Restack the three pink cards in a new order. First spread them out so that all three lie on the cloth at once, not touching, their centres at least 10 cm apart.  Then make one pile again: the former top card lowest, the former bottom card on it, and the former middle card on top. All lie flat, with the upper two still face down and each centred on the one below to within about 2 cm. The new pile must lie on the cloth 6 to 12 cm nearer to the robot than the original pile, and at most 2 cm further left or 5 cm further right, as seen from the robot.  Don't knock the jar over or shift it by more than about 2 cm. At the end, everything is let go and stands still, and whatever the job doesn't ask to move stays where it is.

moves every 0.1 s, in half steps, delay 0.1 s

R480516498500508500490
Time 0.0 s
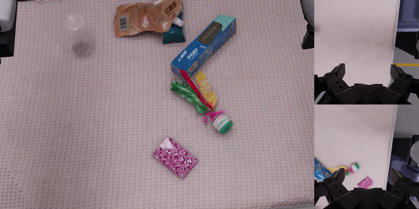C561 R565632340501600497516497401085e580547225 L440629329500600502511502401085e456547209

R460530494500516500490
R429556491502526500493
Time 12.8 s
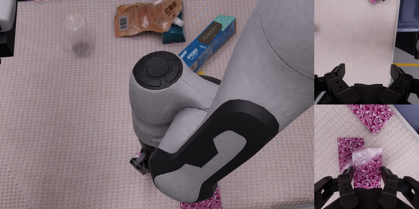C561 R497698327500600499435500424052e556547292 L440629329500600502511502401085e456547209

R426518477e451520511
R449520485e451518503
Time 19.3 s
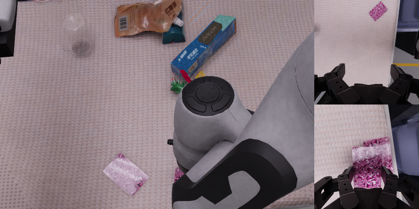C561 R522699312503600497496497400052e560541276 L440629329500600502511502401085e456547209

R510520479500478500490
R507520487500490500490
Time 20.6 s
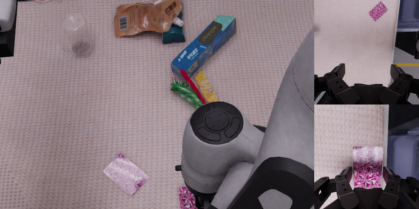C561 R524704309503600497506497400063e559542281 L440629329500600502511502401085e456547209

R446466517502534500500
R421474523502542500500
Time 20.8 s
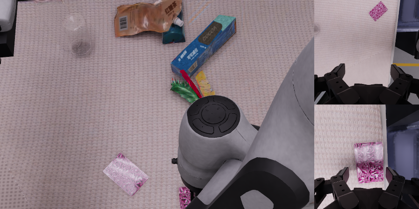C561 R519699311502600498492498400069e559541276 L440629329500600502511502401085e456547209

R400490533500550502500
R394500536500554502500
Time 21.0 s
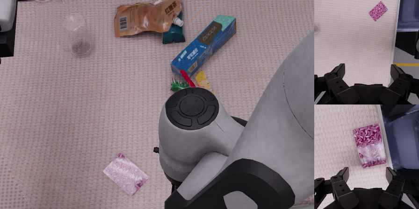C561 R512698313501600498478499402069e559542277 L440629329500600502511502401085e456547209

R392510536502554500500
R396516534502552498500
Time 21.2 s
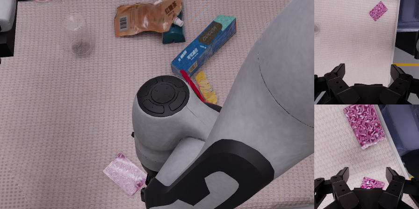C561 R501698317500600498459498409069e555544283 L440629329500600502511502401085e456547209

R423524527502540498500
R448526521502528500500
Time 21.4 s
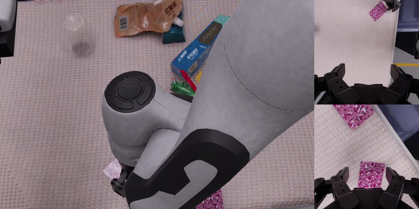C561 R491700320500600499443499418069e551547288 L440629329500600502511502401085e456547209

R475524512502514500500
R481520506
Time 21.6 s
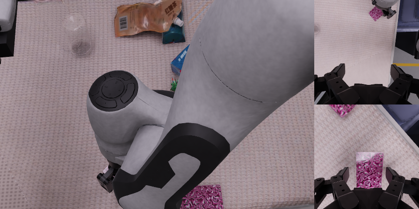C561 R486702322500600500436500423069e547550292 L440629329500600502511502401085e456547209

R490518503e474512500
R494516503e474508494
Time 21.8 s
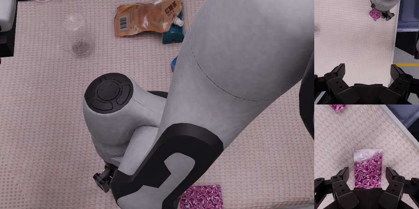C561 R485704322500600500435500424069e545551292 L440629329500600502511502401085e456547209

R496508500
hold
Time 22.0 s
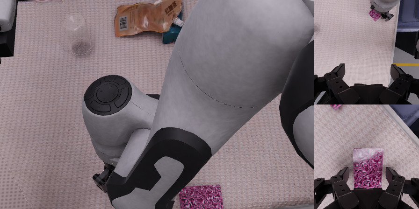C561 R484705322500600500435500424069e543552292 L440629329500600502511502401085e456547209

hold
hold
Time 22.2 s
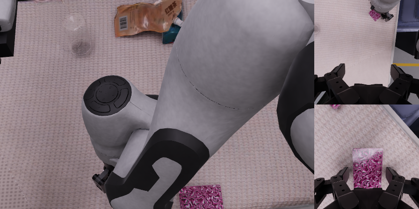C561 R485705323500600500435500424069e542552292 L440629329500600502511502401085e456547209

hold
hold
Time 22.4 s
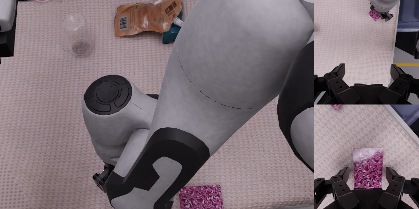C561 R485705323500600500435500424069e542552292 L440629329500600502511502401085e456547209

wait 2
R500500500500502500477
R500500500500502500477
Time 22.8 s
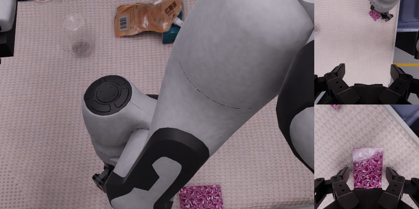C561 R484705323500600500435500424066e542552292 L440629329500600502511502401085e456547209

R500500500500502500481
R500500500500502500490
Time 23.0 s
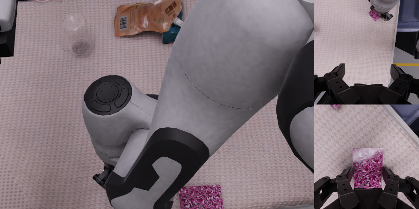C561 R484705323500600500435500424055e542552292 L440629329500600502511502401085e456547209

R502502500498502500494
R502502500500500500494
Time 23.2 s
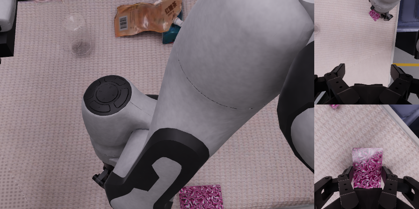C561 R484705322500600500434500424052e542552292 L440629329500600502511502401085e456547209

R502502500500500500494
R510486497500490500468
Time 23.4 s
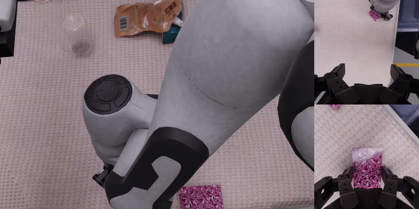C561 R484705323500600500435500424052e543552292 L440629329500600502511502401085e456547209

R521470494498480500490
R554458483498468500490
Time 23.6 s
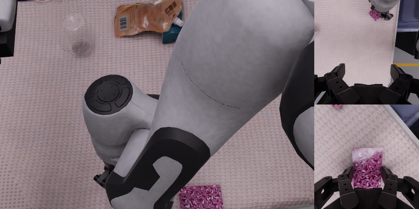C561 R485704322500600500439499421052e544551291 L440629329500600502511502401085e456547209

R577458471498458500490
R600476459498450500490
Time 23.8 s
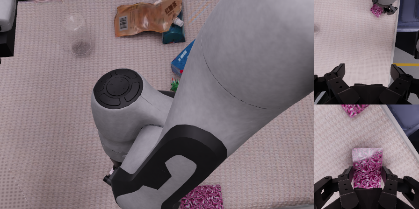C561 R491700321500600499450499413052e549547288 L440629329500600502511502401085e456547209

R606484460498446500490
R608498464498446500490
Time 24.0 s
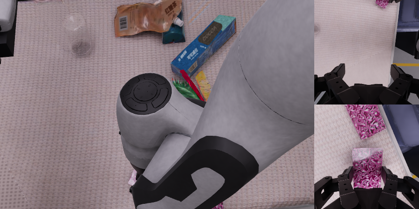C561 R501698317501600498468499405052e555544282 L440629329500600502511502401085e456547209

R604504464498446500490
R579514471498460500490
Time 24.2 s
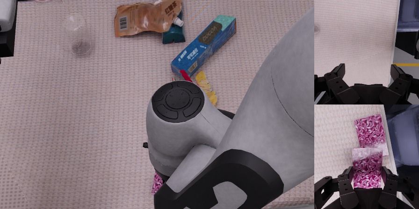C561 R512698313502600497489498401052e558542277 L440629329500600502511502401085e456547209

R556516481498472500490
R529516493500484500490
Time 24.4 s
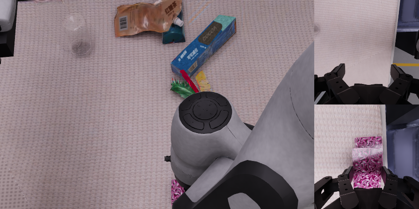C561 R520700310503600497502497400052e560541275 L440629329500600502511502401085e456547209

R522516496
R512514497
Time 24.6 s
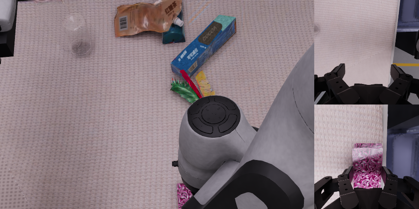C561 R523701309503600497507497400052e560541276 L440629329500600502511502401085e456547209

R506512497
R500506500
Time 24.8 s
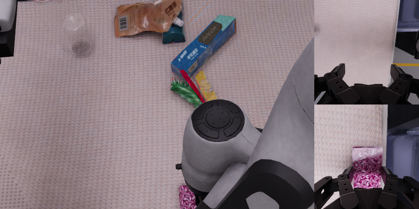C561 R524703309503600497507497400052e559542279 L440629329500600502511502401085e456547209

hold
hold
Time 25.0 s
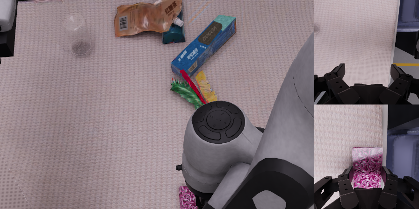C561 R524704309503600497507497400052e559542281 L440629329500600502511502401085e456547209

hold
hold
R502498500500500500517
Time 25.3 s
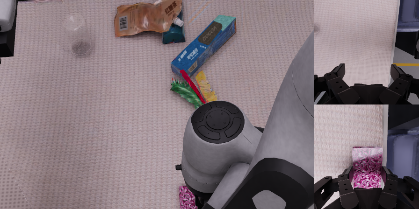C561 R524704309503600497507497400052e559542281 L440629329500600502511502401085e456547209

R502498500500498500517
R500482502500498500533
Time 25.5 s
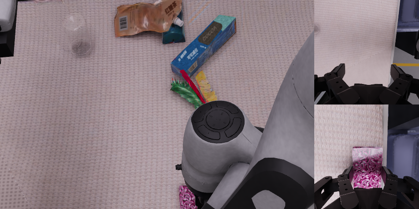C561 R524703309503600497507497400059e559542280 L440629329500600502511502401085e456547209

R498464504500502500526
R491434509500500498518
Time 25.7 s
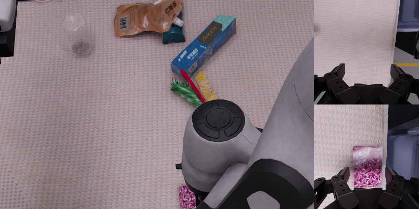C561 R524700310502600497506497400076e561541273 L440629329500600502511502401085e456547209

R483418510500498498509
R483414512
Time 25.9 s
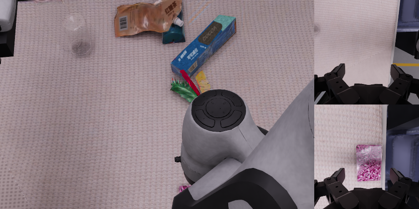C561 R523694310503600498507497400085e563539264 L440629329500600502511502401085e456547209

R489422511
R495444506
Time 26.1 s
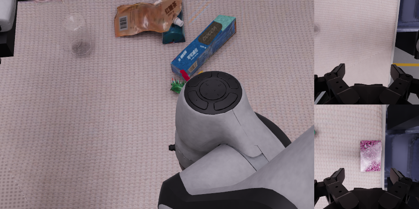C561 R521685312503600498507498400085e568539252 L440629329500600502511502401085e456547209

R496458502
R500484500
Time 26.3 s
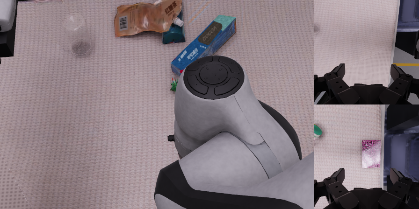C561 R520679312504600498507497400085e572540245 L440629329500600502511502401085e456547209

R502496500
hold
